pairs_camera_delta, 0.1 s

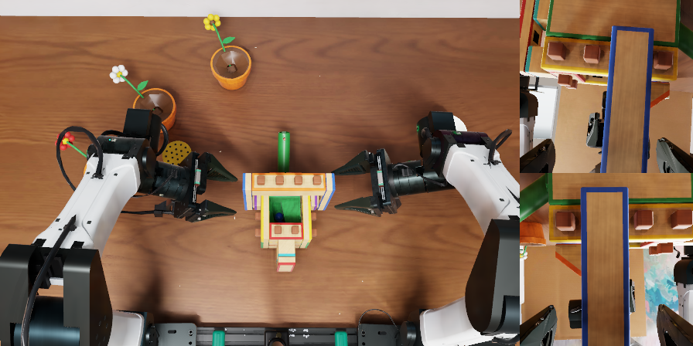R 146 28 787, -90 16 41, 1 93 -36, 61. L -55 38 781, 85 22 47, 0 -90 43, 60. Camera 901, 0 -34 -94

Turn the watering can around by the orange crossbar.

R: position x=+23 y=+0 z=-10 rotation rx=+9.7 ry=+3.5 rz=-4.8 grip=+1 | L: position x=-13 y=-25 z=-36 rotation rx=+9.2 ry=+3.2 rz=+1.8 grip=+1
